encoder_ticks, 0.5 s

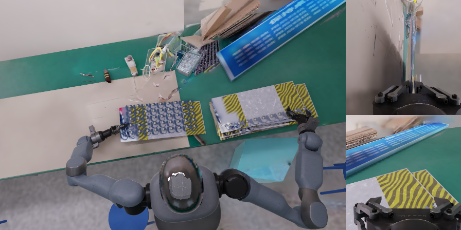R joints -125 34 90 93 74 -22 -5, 364 -754 201, 78 -32 -53, -38 -92 0, 102. L joints 4 -32 80 -47 -115 40 83, 473 302 73, 31 -94 -11, 1 -12 99, 11. Camera -3 -5 1428, 34 0 -94, -15 -99 -5
626,2440,3070,3102,2885,1794,1995,102,2093,1681,2955,1515,745,2508,2996,11

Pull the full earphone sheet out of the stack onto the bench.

614,2436,3073,3102,2890,1799,1997,103,1993,1756,3005,1372,708,2473,2783,45
